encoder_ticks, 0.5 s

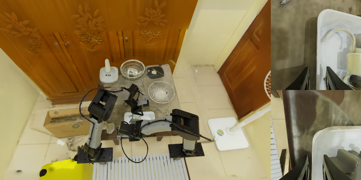R joints 76 105 57 -28 15 -19, 129 53 23, 31 16 -94, 95 3 32, 23. L joints -34 121 75 -38 38 47, 266 -24 23, -28 -56 -78, -94 -2 34, 25. Camera -165 45 957, 56 -3 -83, -5 -100 0
2907,3240,2700,1724,2218,1832,23,1661,3429,2902,1616,2480,2581,25

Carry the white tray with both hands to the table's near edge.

2969,3140,2815,1517,2231,1895,29,1685,3389,3086,1409,2487,2605,33
